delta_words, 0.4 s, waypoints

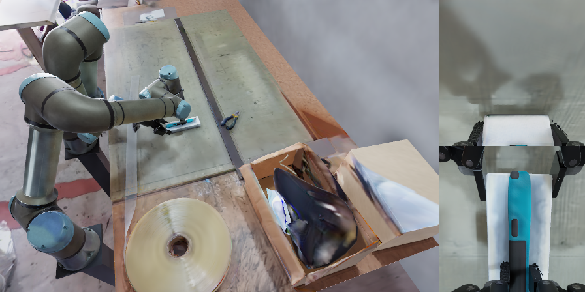R -191 951 884, 8 100 2, -30 0 95, 19. L -269 977 860, 63 75 21, -31 -1 95, 61. Camera 998, 0 80 60, 100 0 0

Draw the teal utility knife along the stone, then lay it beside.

R right 27 down 2 away 8 tipright 1 close 19 L right 0 tipaway 0 close 41
